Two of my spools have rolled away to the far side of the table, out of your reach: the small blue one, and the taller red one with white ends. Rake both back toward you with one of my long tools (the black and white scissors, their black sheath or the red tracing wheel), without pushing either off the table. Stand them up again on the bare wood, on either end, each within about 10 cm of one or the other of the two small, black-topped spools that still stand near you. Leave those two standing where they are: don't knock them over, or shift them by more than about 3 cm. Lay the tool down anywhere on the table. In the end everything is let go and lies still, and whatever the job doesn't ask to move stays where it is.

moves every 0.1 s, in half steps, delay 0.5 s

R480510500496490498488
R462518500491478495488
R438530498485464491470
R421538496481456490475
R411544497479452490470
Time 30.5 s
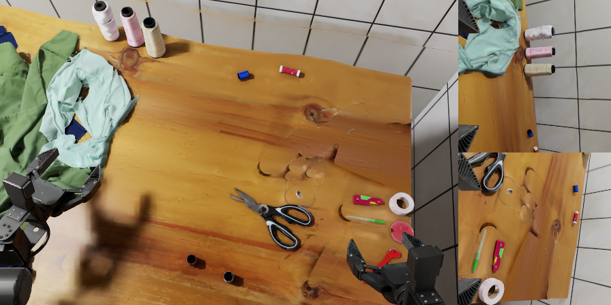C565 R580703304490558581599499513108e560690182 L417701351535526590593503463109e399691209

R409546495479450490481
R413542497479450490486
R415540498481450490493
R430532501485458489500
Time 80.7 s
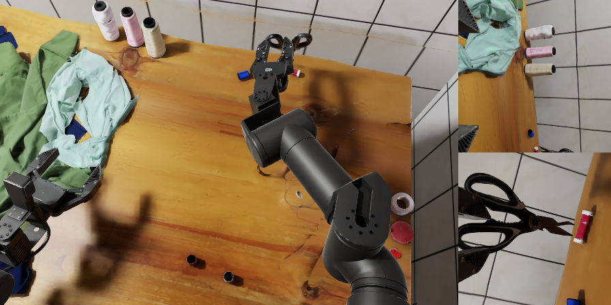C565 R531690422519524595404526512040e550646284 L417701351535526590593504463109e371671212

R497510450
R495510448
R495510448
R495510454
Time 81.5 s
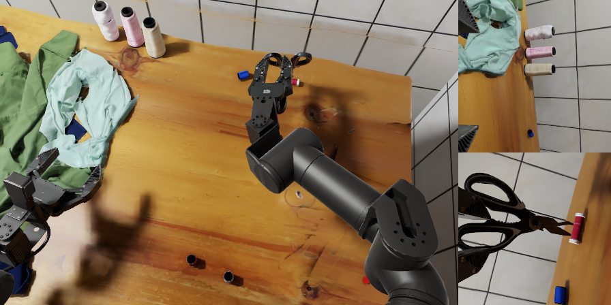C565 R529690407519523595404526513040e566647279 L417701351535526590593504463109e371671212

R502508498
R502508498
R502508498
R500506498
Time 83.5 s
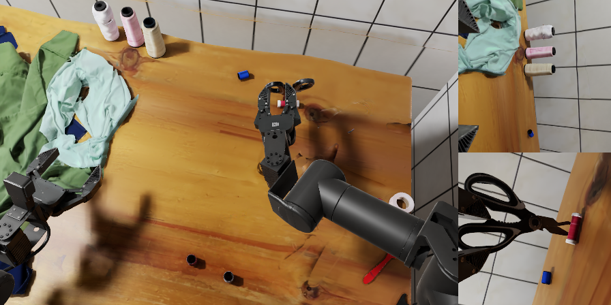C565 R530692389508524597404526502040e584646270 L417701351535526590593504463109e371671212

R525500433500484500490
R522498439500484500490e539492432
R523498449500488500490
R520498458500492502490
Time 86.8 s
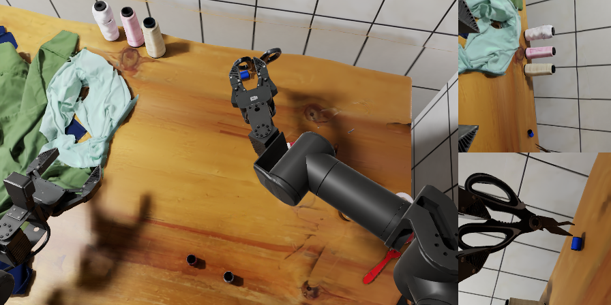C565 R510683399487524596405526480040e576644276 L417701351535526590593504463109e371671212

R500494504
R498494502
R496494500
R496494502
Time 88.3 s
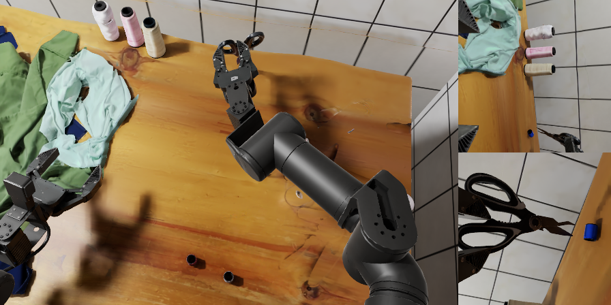C565 R501684413488524596405526482040e557645283 L417701351535526590593504463109e371671212

R503516474
R507512467
R506510461
R508512457
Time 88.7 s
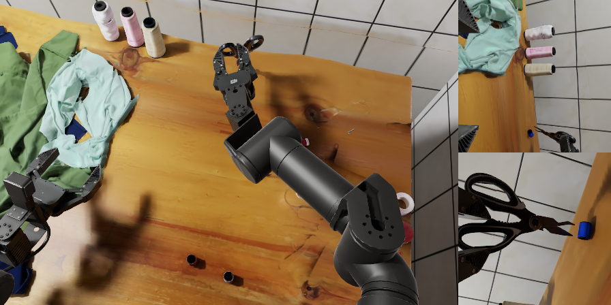C565 R501688414489523597405526483040e554647283 L417701351535526590593504463109e371671212

R509514451
R509514447
R509514445
R509512447
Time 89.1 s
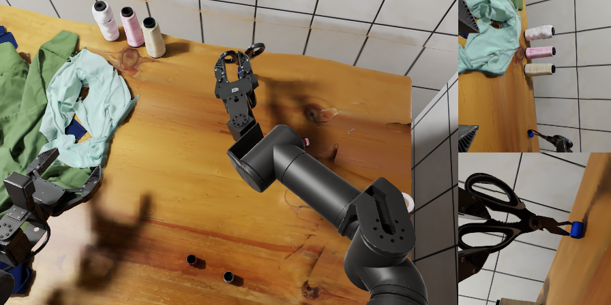C565 R501690410489523597405526483040e558649281 L417701351535526590593504463109e371671212

R509512447
R509512447
R507514453
R506514461
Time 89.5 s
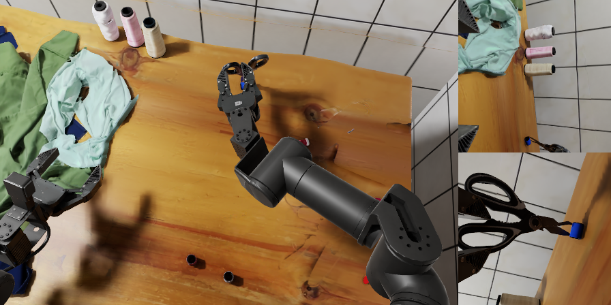C565 R503690400489523597405526483040e568649278 L417701351535526590593504463109e371671212

R502512478
R501510490
R500510496
R500510496
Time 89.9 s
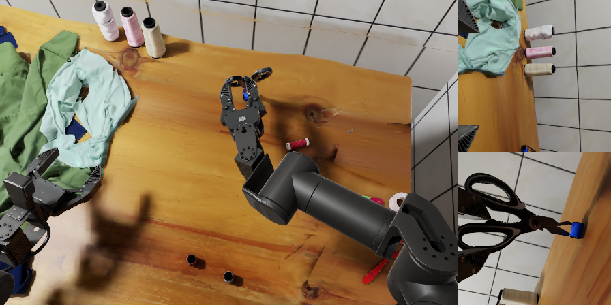C565 R505690391489523597405526483040e576649274 L417701351535526590593504463109e371671212

R500510496
R500510496
R500508498
R500504498
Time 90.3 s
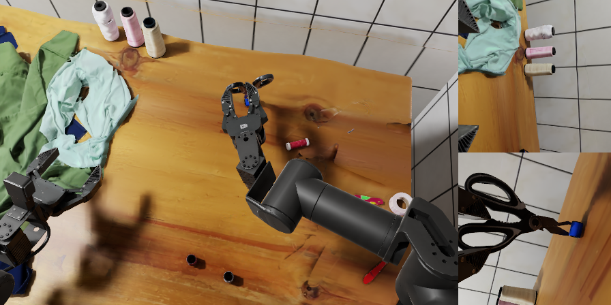C565 R506691387489523597405525483040e578649273 L417701351535526590593504463109e371671212

hold
hold
hold
hold
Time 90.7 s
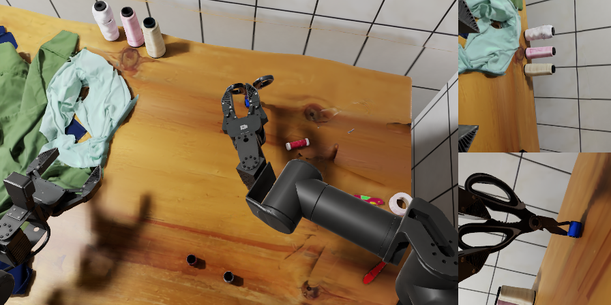C565 R506692387489524596405526483040e578649273 L417701351535526590593504463109e371671212

R501500490500502500490
R502502480500504500490
R502504462
R505504451500504500490
R510502441
R511502433
R515502430
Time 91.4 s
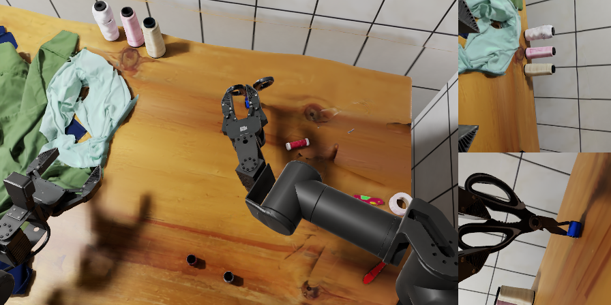C565 R506692386490524597405526484040e579649272 L417701351535526590593504463109e371671212

R515502428
R513500428
R513500428
R513500428
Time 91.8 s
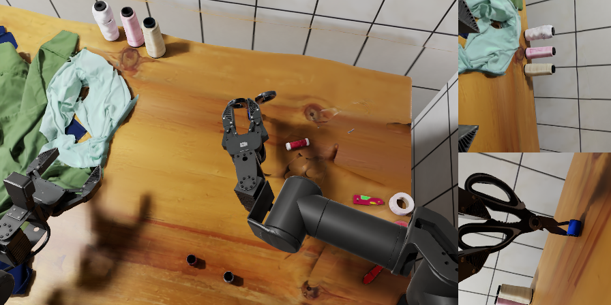C565 R507692375492524597404526486040e583650269 L417701351535526590593504463109e371671212

R513502428
R511502433
R512502437
R511500447e523508466
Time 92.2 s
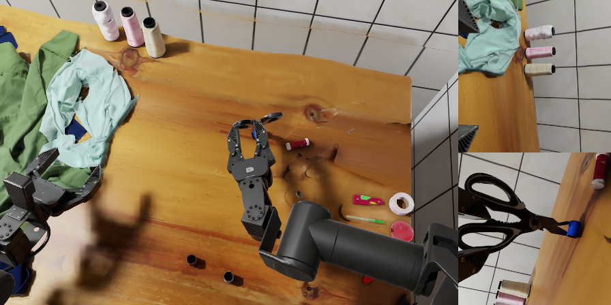C565 R510692363493524597404526486040e590650263 L417701351535526590593504463109e371671212

R510500455e519510470
R507500469
R504498481
R503498492
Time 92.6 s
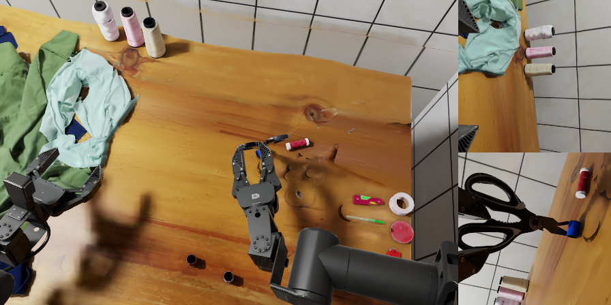C565 R512692349492524597405526486040e596650257 L417701351535526590593504463109e371671212

R502500496
hold
hold
hold
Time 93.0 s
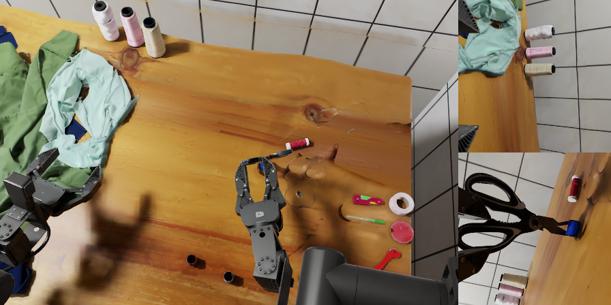C565 R514693340492524597404526486040e599651252 L417701351535526590593504463109e371671212

hold
R500486504
R501472506498502500490
R499458508492510499490
R499452508488516497490
R489458507480524498490
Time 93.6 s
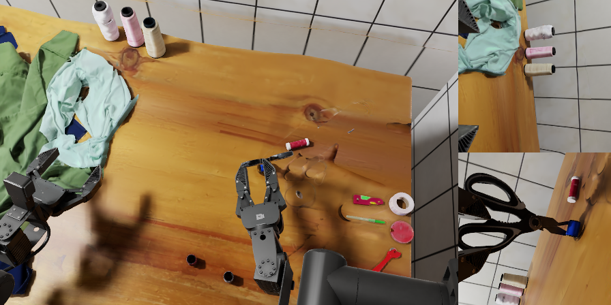C565 R514692339492524597404526486040e600651251 L417701351535526590593504463109e371671212

R492470505472532499490
R488474505468534501490
R490478505468536501490
R490482505468536503490
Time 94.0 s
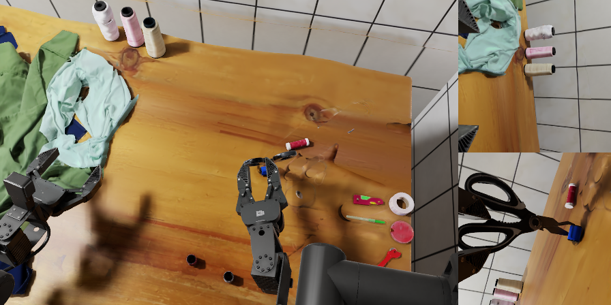C565 R515690338498531595404526490040e598649254 L417701351535526590593504463109e371671212

R490488503467536507490
R499488506469538507490
R505484510470538505490
R500496504469538511490e456438527
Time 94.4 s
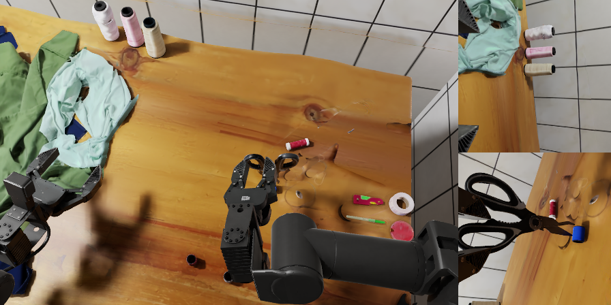C565 R516687337520552583404528506040e588645267 L417701351535526590593504463109e371671212

R498500504471538515490
R498506504472540517490
R496510500470540519490e475482511
R494518499470540523490e483486508
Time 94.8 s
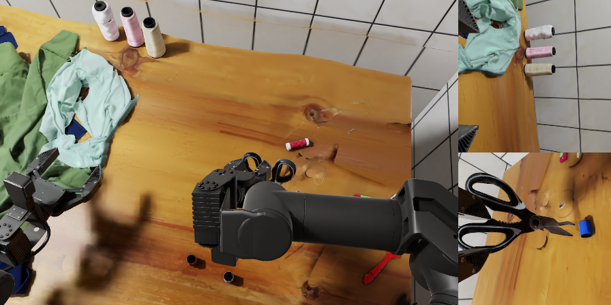C565 R514687336536573558407526525040e577631278 L417701351535526590593504463109e371671212

R498518502474540525490
R498524500477540526490
R494530497475540531490e504508498
R496538496477540532490e512506495
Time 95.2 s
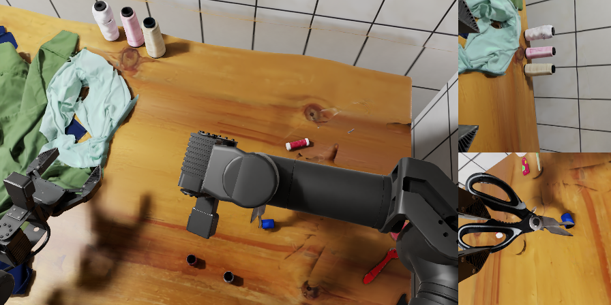C565 R514689335539587529413525544040e570625282 L417701351535526590593504463109e371671212

R504536502481540530490
R502542498481540532490
R498546496483540534490
R498550496486540536490e540534478
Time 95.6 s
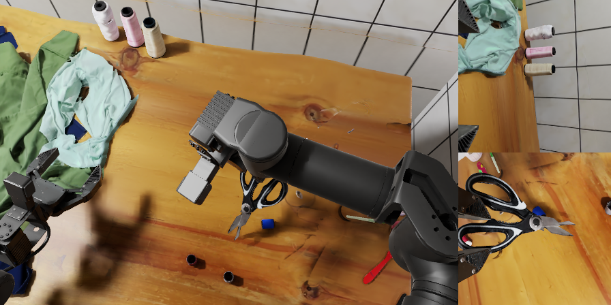C565 R513694333526597501424520562040e569625282 L417701351535526590593504463109e371671212

R498552496488540537490e543536472
R502554498492542537490
R499556494492540539490
R497556492494538537490
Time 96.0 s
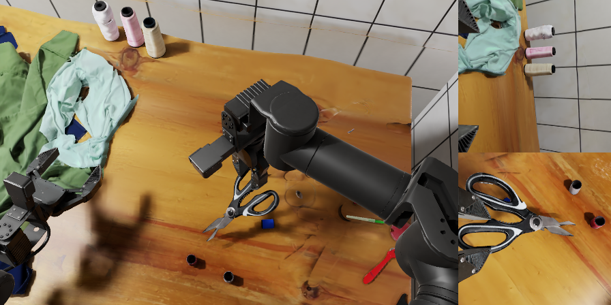C565 R512702333501599483440514578040e573630280 L417701351535526590593504463109e371671212

R497558494497536534490
R499556492499528528490
R501554492498520522490
R498544496499512512490
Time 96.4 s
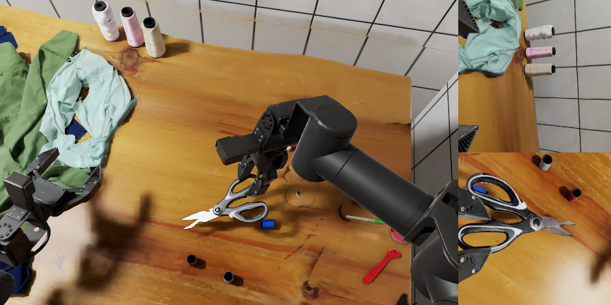C565 R511712333470593481461506592040e581638274 L417701351535526590593504463109e371671212

R500538500498506504490
R498522502
R498514502e494518497
R498506500500500502514e496514496
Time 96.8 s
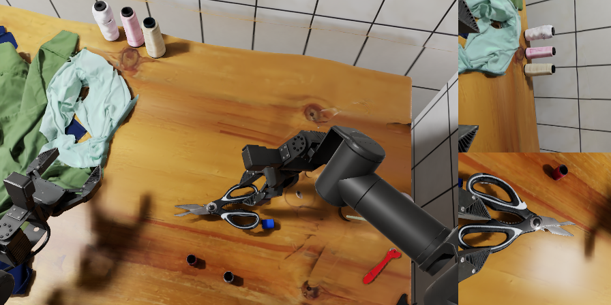C565 R510722332448585488480501598040e588647266 L417701351535526590593504463109e371671212

R494502501500500502514
R496500502500500500512
R498500502500500500505
hold
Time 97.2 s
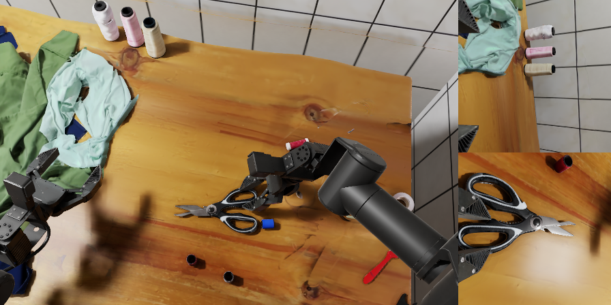C565 R511729331443582491485501599040e589652264 L417701351535526590593504463109e371671212

hold
hold
hold
R506486501
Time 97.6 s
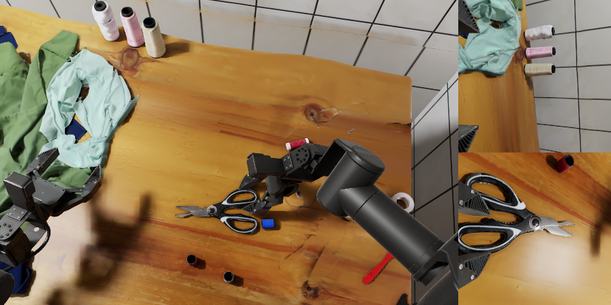C565 R510730331443582490485501599052e588653263 L417701351535526590593504463109e371671212

R514476503
R524466502501502494500
R528462497503504486500
R523462486505502471500
R520470476506502461500
R509476467506500455494
R510482463507502449494
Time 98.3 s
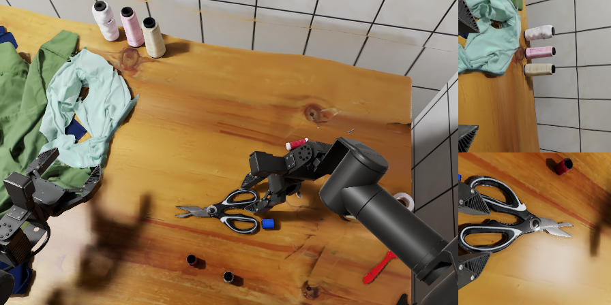C565 R512728331444582490485502599053e589652263 L417701351535526590593504463109e371671212

R504488459507500447494
R502492460507500447500e437472557
R504498461507502449500e422472560
R502502460505502451500
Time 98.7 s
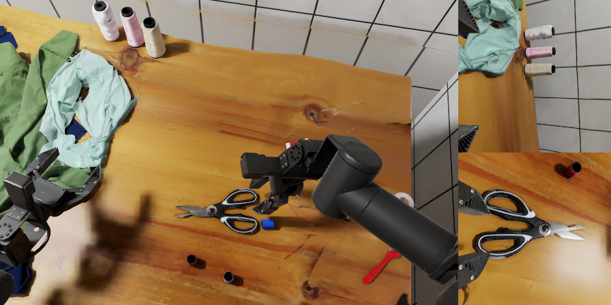C565 R517722328463593494489502599052e591645264 L417701351535526590593504463109e371671212

R507502469504500455500
R506502475504498461500
R509504485505500471500
R505504489504500479500
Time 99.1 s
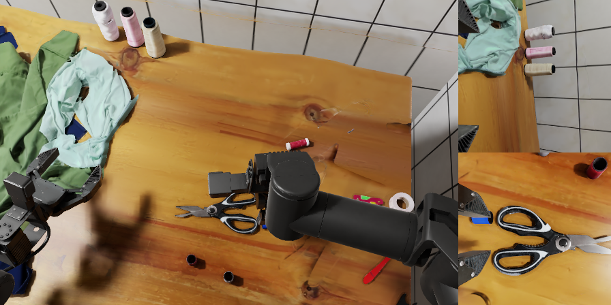C565 R520721321500600499493501600047e581638274 L417701351535526590593504463109e371671212

R506498499505502489500
R500488504506502495500e477468508
R499488508
R502496504e506506499
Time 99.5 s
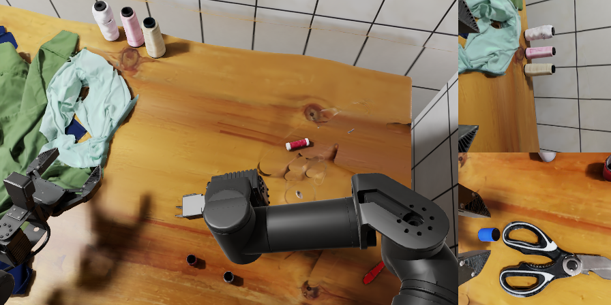C565 R521721315526597501494501600046e566633283 L417701351535526590593504463109e371671212

Re506510499
Re506510499
R506508501
R508518501
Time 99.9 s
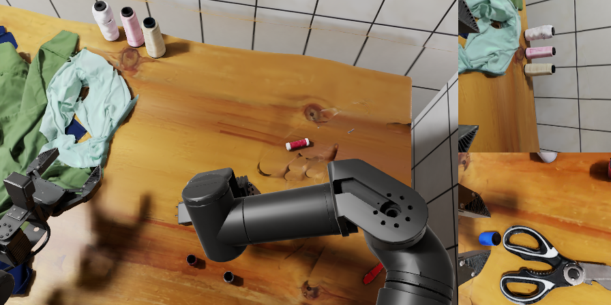C565 R522722313534594502494500600046e557624286 L417701351535526590593504463109e371671212

R512530501500502498500
R514534499
R512532499
R510528497e500504500
R510520499e498498500
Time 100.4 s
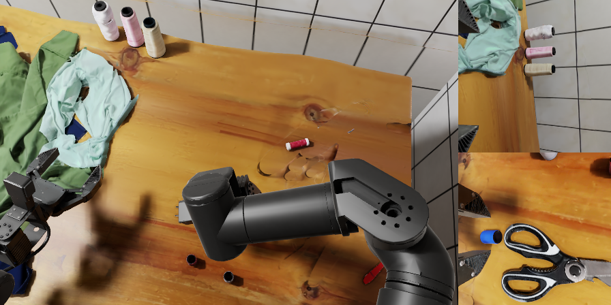C565 R522722314534594502494500600046e557624286 L417701351535526590593504463109e371671212

R506510501
R502506502500502500463
R502506500500502500463
R500504498500500500471
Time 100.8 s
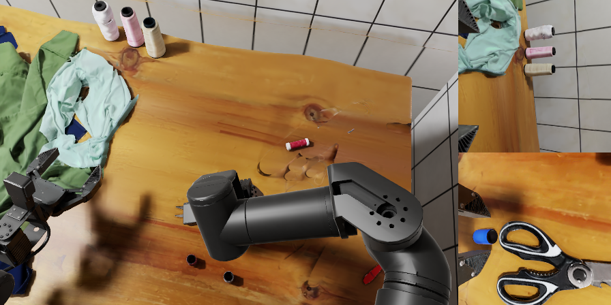C565 R524727314535594502495499600046e558628286 L417701351535526590593504463109e371671212

R500504498498500500489e494488503
R500504498498500500489e494486503
R500502498500498500489
R500502498
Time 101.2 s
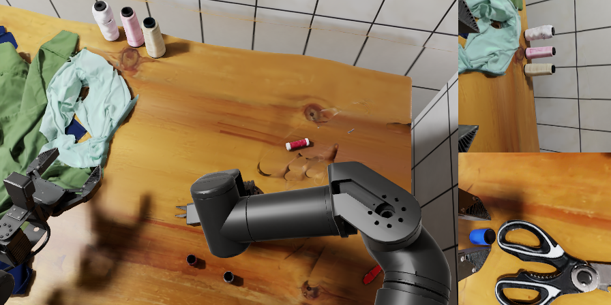C565 R525730314535594502496500600029e557627286 L417701351535526590593504463109e371671212

R500502496
R500502496
hold
hold
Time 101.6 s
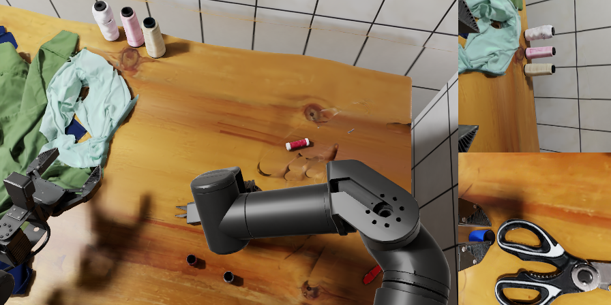C565 R525730315535594502496500600021e557626286 L417701351535526590593504463109e371671212

hold
hold
hold
hold
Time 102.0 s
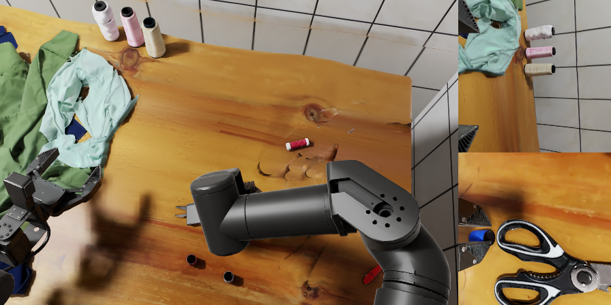C565 R525730315535594502495499600021e557626286 L417701351535526590593504463109e371671212

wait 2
R500490496498502502490
R500476496498502504490
R495464494500500516490
R489460493503500528490
R489468487502502542490
R484476480501502552490e627484439
R487482473502504556490e632494418
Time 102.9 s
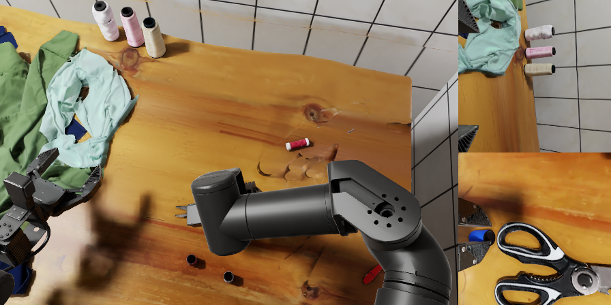C565 R525730314534594501496500600021e557626286 L417701351535526590593504463109e371671212

R490482477502506556490
R489486475502506556490
R491492471500504556490
R491496469500504556490
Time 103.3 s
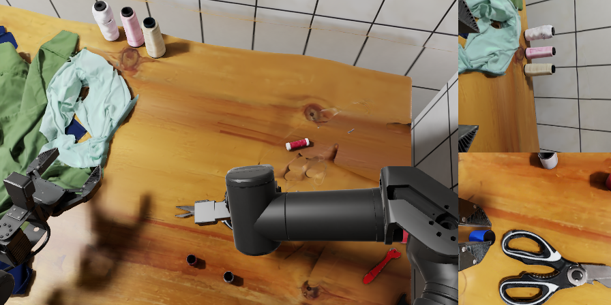C565 R523724311517599501496500600021e572623281 L417701351535526590593504463109e371671212

R493500469498506557490
R493504469498506557490
R497506470497506555490
R497510468495506553490
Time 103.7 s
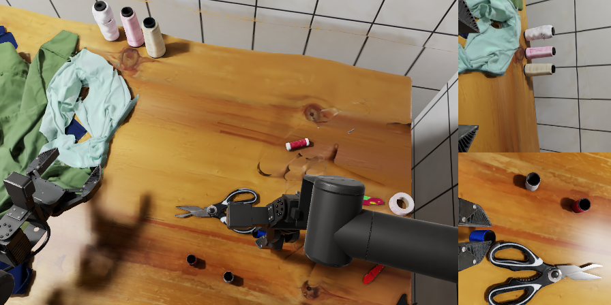C565 R519721305471596501498498600021e598625260 L417701351535526590593504463109e371671212

R495512472497506553490e504548461
R496514476497506547490e498552478
R496514478496506543490
R495508486497506532490
